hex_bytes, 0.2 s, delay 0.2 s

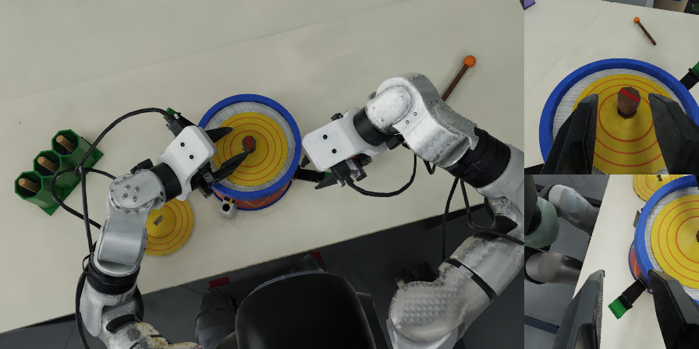R 74 732 165, -55 77 -33, -50 2 86, 31. L -38 747 210, 75 38 54, 58 0 -81, 36. Camera 932, 0 98 22, 100 0 0

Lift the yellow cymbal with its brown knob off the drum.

800800800800800800A107BB8168818598137D88EA
